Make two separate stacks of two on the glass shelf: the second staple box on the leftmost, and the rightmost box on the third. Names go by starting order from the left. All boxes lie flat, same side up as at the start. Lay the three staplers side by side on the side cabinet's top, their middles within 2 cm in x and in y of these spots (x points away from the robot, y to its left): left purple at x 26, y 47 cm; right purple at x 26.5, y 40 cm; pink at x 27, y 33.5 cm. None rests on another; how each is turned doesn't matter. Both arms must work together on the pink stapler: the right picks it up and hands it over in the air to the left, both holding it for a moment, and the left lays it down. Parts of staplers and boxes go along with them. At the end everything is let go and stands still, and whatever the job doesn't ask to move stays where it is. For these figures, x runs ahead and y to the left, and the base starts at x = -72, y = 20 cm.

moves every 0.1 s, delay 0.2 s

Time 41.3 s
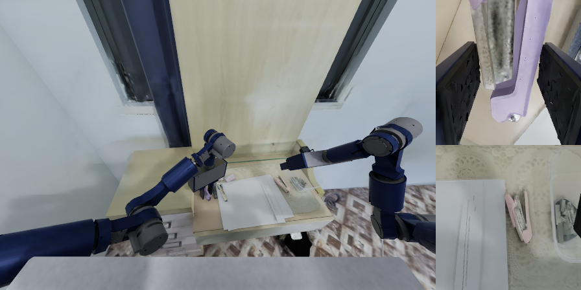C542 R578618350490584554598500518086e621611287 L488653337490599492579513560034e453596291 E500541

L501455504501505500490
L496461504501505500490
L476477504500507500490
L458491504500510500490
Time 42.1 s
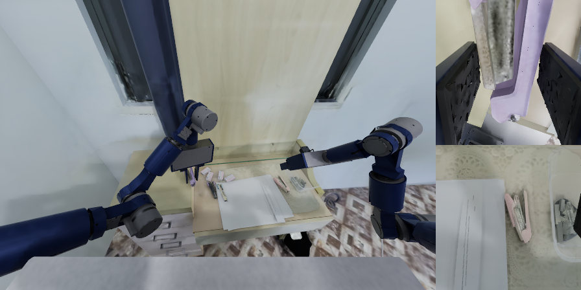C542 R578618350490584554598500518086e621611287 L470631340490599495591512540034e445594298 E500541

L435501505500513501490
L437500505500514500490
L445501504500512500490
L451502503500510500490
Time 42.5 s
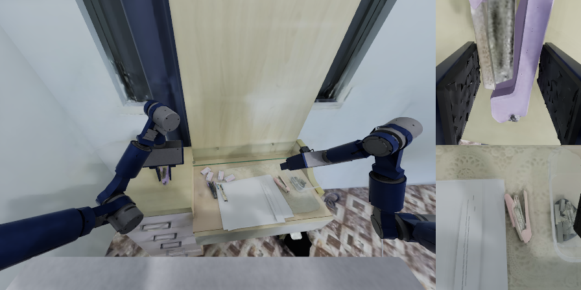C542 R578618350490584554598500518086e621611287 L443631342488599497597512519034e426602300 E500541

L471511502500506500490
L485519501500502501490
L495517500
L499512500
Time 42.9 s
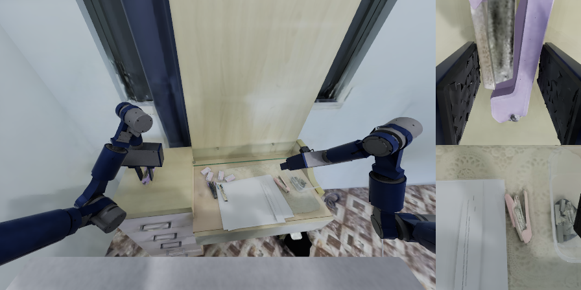C542 R578618350490584554598500518086e621611287 L426634343488599499599512507034e412606300 E500541

L500507500500500500515
L500503500500500500515
L500501500500500500506
hold
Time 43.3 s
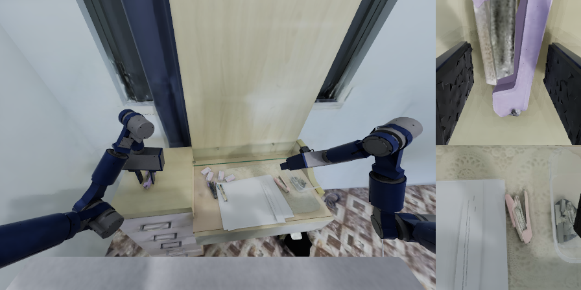C542 R578618350490584554598500518086e621611287 L426638343488599498599513506045e410608299 E500541

hold
hold
R505512497497498500480 L503489501
R510523493494497499480 L505478501
R517540489490495498474 L525481501500498498500
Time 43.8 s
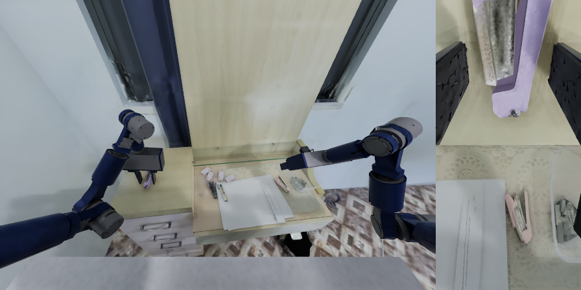C542 R578619349490584553598500519080e622611286 L425638343487599498599513507048e411608299 E500541

R522553486487493497479 L544488501501496497500
R516551493490496498486 L557490502501495497485
R508547501494498499492 L566491502501494497485
R502534505497499499500 L569497502501494497493
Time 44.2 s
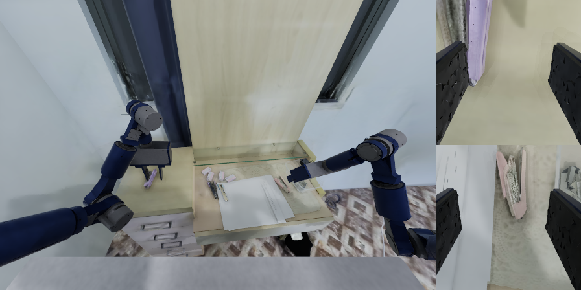C541 R584633346489591540597501526049e627611279 L438627345490599498599510511043e420599302 E500541

R500522505 L568503502501494497500
R499510504 L566511501501494496500
R499503500 L564518501501494496500
L563522501500494497500
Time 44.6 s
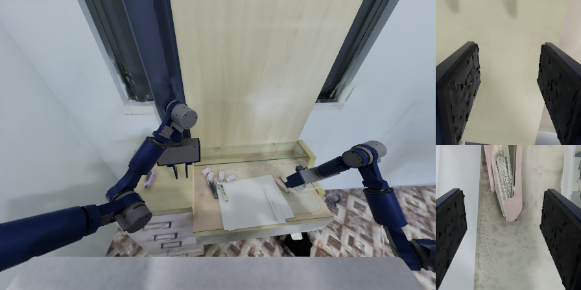C541 R586645348490593536596500527044e628614274 L466627346495600499598506521034e438592301 E500541

L561523501500495497500
L542527501501497498500
L526533500501498499500
L511527500
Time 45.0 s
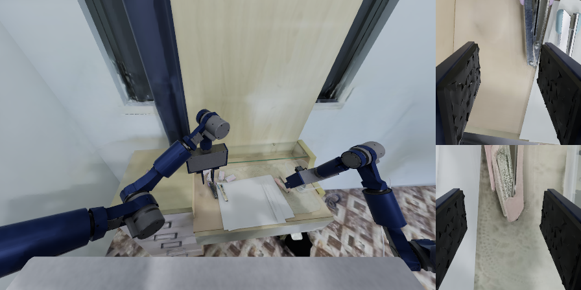C541 R586646348490593536596501527044e628615274 L492637346499600499596501529034e449587297 E500541

L501520500
L500511500
L500503500
hold
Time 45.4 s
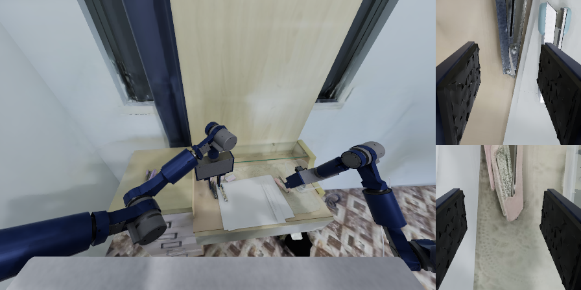C542 R586649347489593536596501527044e628618273 L497650345500600500595500531034e452592294 E500541

hold
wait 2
R500508503 L501508497
R500516506 L502516494
R499520506 L503520493
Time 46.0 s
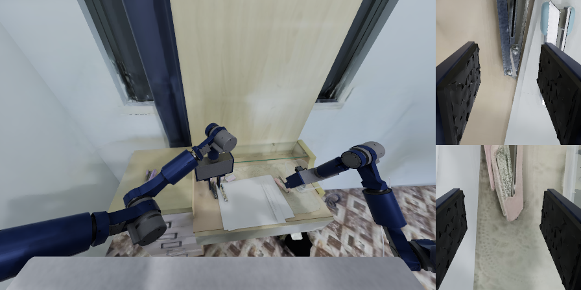C542 R586650348489593536596500527044e628619272 L497651345500600500595500531034e452593294 E500541

R498522506 L503523494
R498520506 L501522496
R498517506 L500518499
R499513505 L500515500
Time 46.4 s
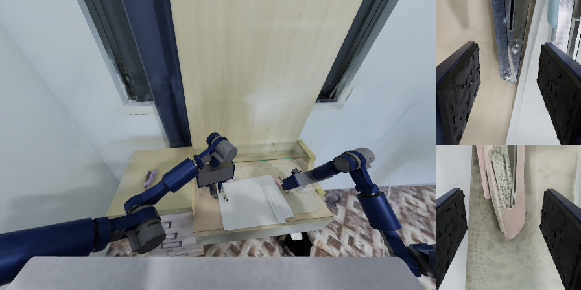C542 R586658350490593536596500527044e627621270 L498659342500600500595500530034e451598292 E500541

R499510503 L500512500
R499506502500500500474 L500506500500500500477
R499503500500500500474 L500502500500500500477
R500501500500500500488 L500501500500500500490
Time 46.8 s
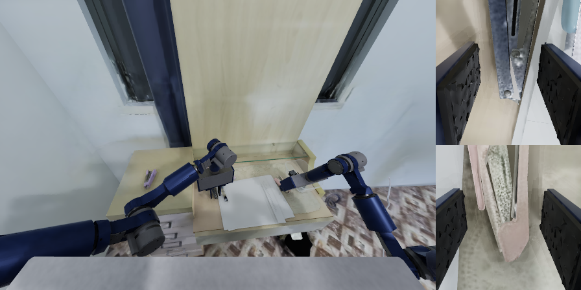C542 R585662352490593536596500527044e626622269 L498665342500600500595500531034e451599291 E500541

R500500500500500500489 L500500500500500500490
R501489496500500500489 L500489500500500500490
R502479493 L500478500
R502479494 L500477500
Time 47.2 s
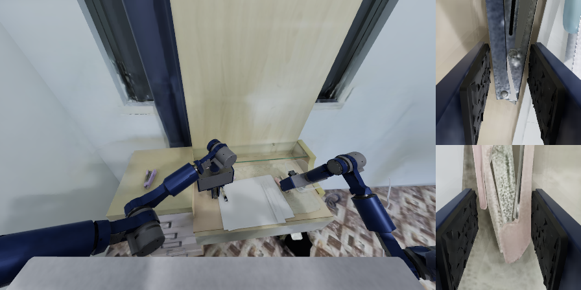C542 R585663352489593536596501527030e626622269 L498665342500600499595501531022e451599291 E500541

R503483494 L501481500
R501492496 L500491500
hold
hold
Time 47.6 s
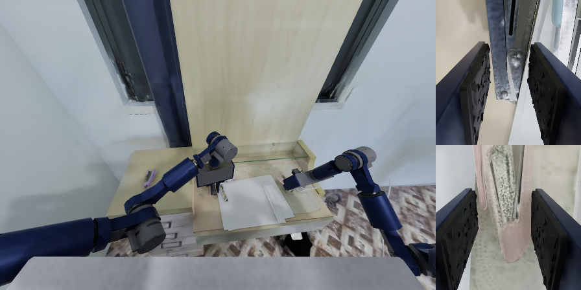C542 R585655349489593535596501527030e627620271 L497657342499600500595501531022e451597292 E500541

hold
R496492497500498500490 L500490500
R493484494500497500490 L500479500
R472483495500490500490 L492466500500502499490
R452486496500483500490 L482458499500504500490
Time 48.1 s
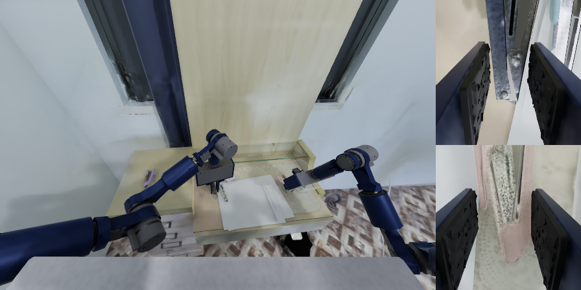C542 R585653348489593535596501529030e626619272 L497654342499600499595501531022e451596293 E500541

R442485495500479501490 L465461500500505500490
R437482495500478501490 L451465500500506500490
R435482495500477500490 L442475499500506501490
R435482495501477500490 L441480499500507500490
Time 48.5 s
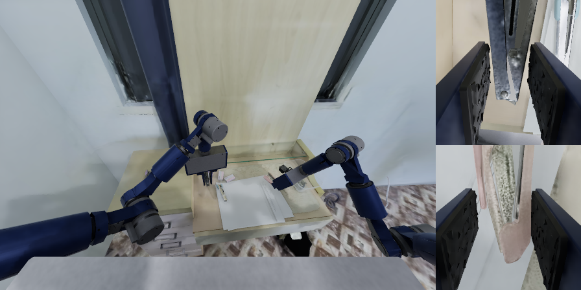C542 R564646346480593531585501552030e619617281 L487636342500600499597500524022e448595295 E500541

R435482494501477501490 L438492499500507500490
R436483494500478500490 L439502499500506500490
R437483494500479500490 L446508498500505501490
R437482494500478501490 L452510498500504501490
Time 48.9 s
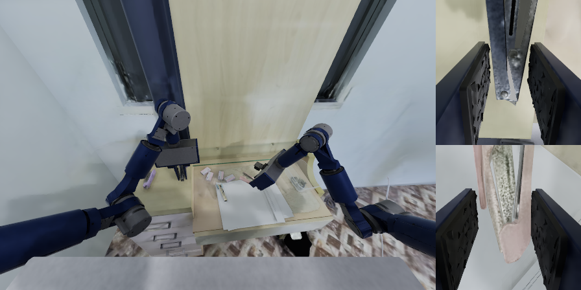C542 R537638343470593523563501578030e603611292 L462629342500600500599500514022e435600299 E500541

R447489496500486500490 L472516499
R453493497500493500490 L487522500500501500490
R468497498500497500490 L497518499
R480499499 L499512499
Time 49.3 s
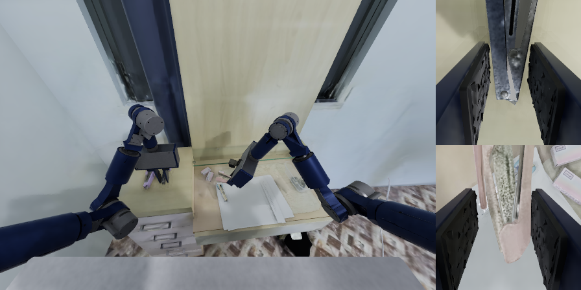C542 R512633341466593514541501591030e587604299 L445635341499600500600501509022e423607298 E500541

R490500500 L500507500500500500516
R497500500 L499503500500500500516
L500502500500500500506
hold
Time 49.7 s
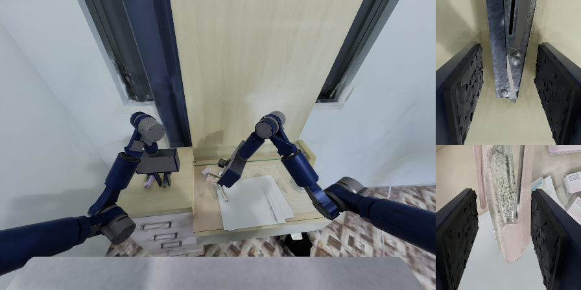C542 R505632341465593514540501592030e581602300 L445639341500600500600500508034e421610296 E500541

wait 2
L501490500
L502480500500499500500
L518474503499487499500
L533473505497477497500
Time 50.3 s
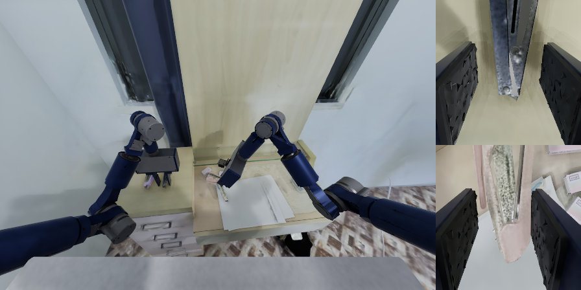C542 R505632341465593514540501592030e581602300 L445637341499600499600501509037e423608297 E500541

L544472506496473496519
L546474506496470497519
L549473506496469497505
L549473506496469497500
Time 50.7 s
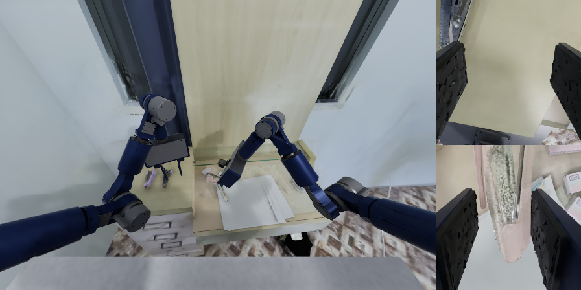C542 R505632341465593514540501592030e581602300 L459626343504600495590499543053e436597300 E500541

L547474506496469497500
L546473507496469497500
L540479505497475497500
L535484504498479497500
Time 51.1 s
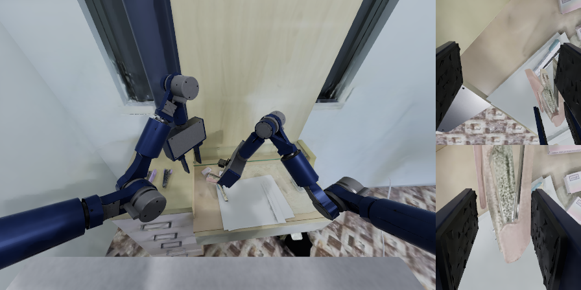C542 R505632341465593514540501592030e581602300 L479614346511599492559500581055e450582299 E500541

L522505502499489499500
L511525499500497500500
L505525498
L502518499
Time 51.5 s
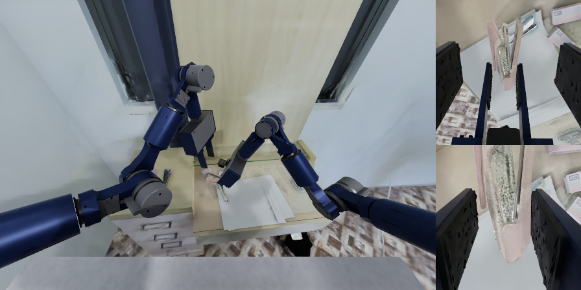C542 R505632341465593514540501592030e581602300 L492612347516598493537500593055e456574298 E500541

L502509500
L501503500
L500501500
hold
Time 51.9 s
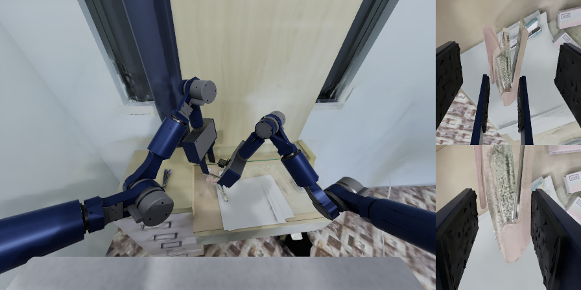C542 R505632341465593514540501592030e581602300 L493619347516598493536501593055e457579296 E500541

L503509498
L505516496500501500500
L506522495
L506523495499501500500
L505522496
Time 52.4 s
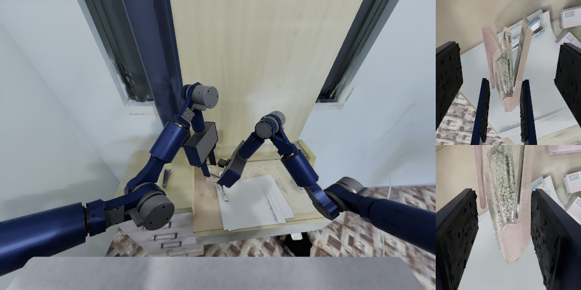C542 R505632341465593514540501592030e581602300 L494623346516598493537501593055e457581295 E500541

L504519498
L503515499
L501511499
L500507499500500500472
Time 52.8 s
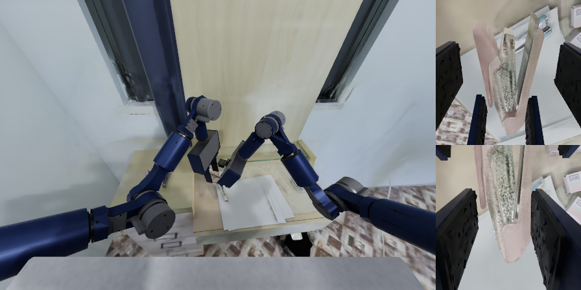C542 R505632341465593514540501592030e581602300 L496631345516598492538501593055e458586293 E500541

L501504499500500500472
L500501500500500500489
L500501500500500500490
L500501500500500500490
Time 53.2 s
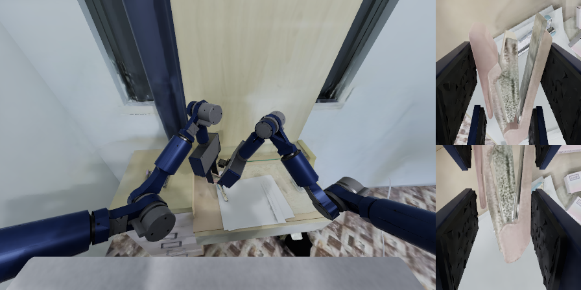C542 R505632341466593514540501592030e581602300 L496633344516598492538501593038e458587292 E500541

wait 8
R501501500500500500525
R500501500500500500525
R500500500500499500511
hold
R510500496501500500500 L489499505500504500490
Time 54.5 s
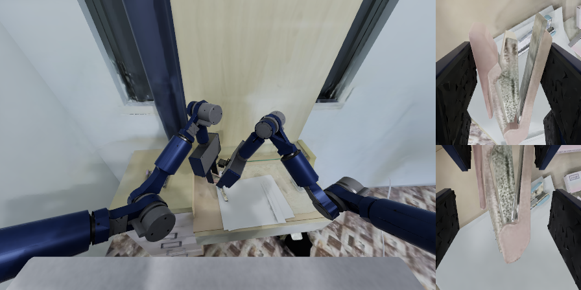C542 R505632341465593514540501592054e581602300 L496633344516598492538501592038e457587292 E500541

R520501492501501500500 L478497509500507500490
R513507498503512502500 L465495513501516500490
R504513506506522504500 L456495516500524500490
R499516512508527504484 L459497513500529500490
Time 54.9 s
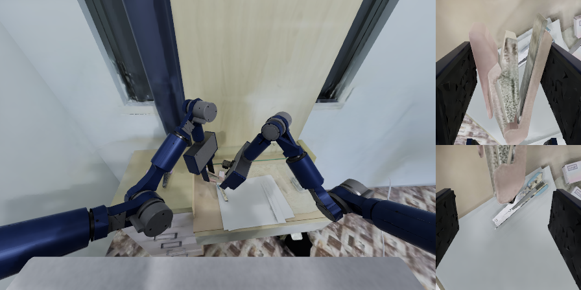C542 R509632340465592517544500590054e584604298 L490633347515598491547501588038e454587295 E500541

R496515515509530505484 L463499510500533500490
R496515517509531505494 L466500508500533501490
R495514518509531504500 L469500507500533501490
R493513517509531505500 L469500507500533500490
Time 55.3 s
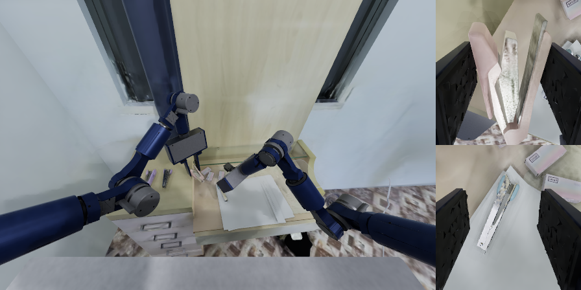C542 R509638346472586542578495563040e583613290 L473632352510598485582500557038e442585303 E500541

R494512517509530505500 L471501506500532500490
R494514518509530504500 L480510504500521500490
R494515520510531504500 L488519502499511500490
R496519522507523504500e468498485 L495517501499505500490
